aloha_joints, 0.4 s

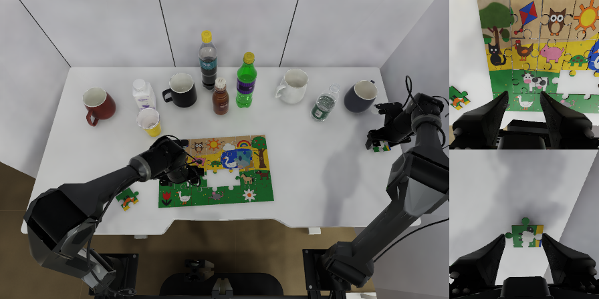R joints -31 122 -95 -1 67 -36, 365 -522 34, -2 0 -100, 11 -99 0, 69. L joints -39 100 -62 3 57 -44, 245 115 40, -1 0 -100, 6 -100 0, 59. Camera 0 -8 850, 39 -1 -92, -1 -100 0
[-0.685, 1.739, -1.081, 0.044, 0.986, -0.767, 0.59, -0.540, 2.124, -1.652, -0.013, 1.173, -0.631, 0.69]

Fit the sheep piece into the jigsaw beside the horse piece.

[-0.671, 1.727, -1.069, 0.037, 0.992, -0.765, 0.59, -0.517, 2.092, -1.606, -0.015, 1.151, -0.647, 0.63]
